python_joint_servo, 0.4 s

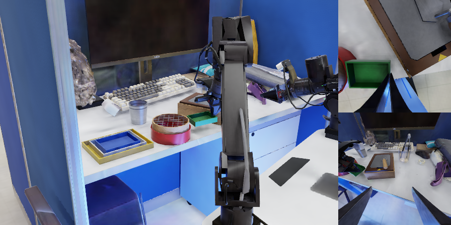R joints 3 2 2 -16 -2 2, 237 -272 107, 94 12 -32, 12 -99 -4, 88. L joints -51 131 111 -51 -12 -31, 337 -86 54, 30 -14 -94, -35 -94 3, 3. Camera -255 759 450, 64 -68 -36, -73 -69 0
right.servo_j([0.047, 0.039, 0.037, -0.288, -0.036, 0.033])
right.gripper.move(0.088)
left.servo_j([-0.898, 2.294, 1.929, -0.890, -0.205, -0.534])
left.gripper.move(0.003)

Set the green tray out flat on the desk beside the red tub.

left.servo_j([-0.897, 2.350, 1.949, -0.885, -0.214, -0.540])
left.gripper.move(0.000)
